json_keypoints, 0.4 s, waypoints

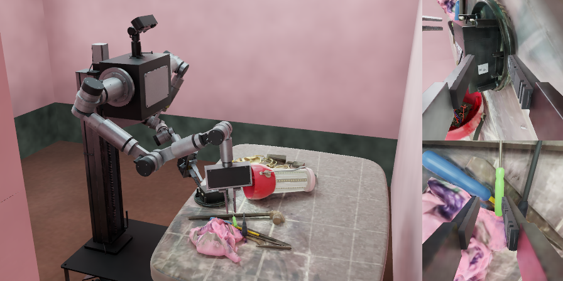R 520 -305 72, 9 2 -100, 91 40 9, 21. L 307 -74 45, 67 -59 -45, -32 31 -89, 31. Camera 940 -1679 862, -32 88 -34, 94 34 0
{"right": {"points": [509.3, -307.3, 191.5, 500.9, -313.1, 70.2, 538.2, -296.5, 73.8]}, "left": {"points": [227.3, -3.2, 99.5, 299.3, -66.2, 22.7, 315.7, -82.1, 68.1]}}

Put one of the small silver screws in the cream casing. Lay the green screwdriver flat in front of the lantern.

{"right": {"points": [511.1, -307.2, 193.7, 502.3, -312.6, 72.4, 539.7, -296.0, 75.8]}, "left": {"points": [306.5, 37.3, 165.1, 334.6, -13.7, 57.2, 353.7, -47.0, 89.6]}}
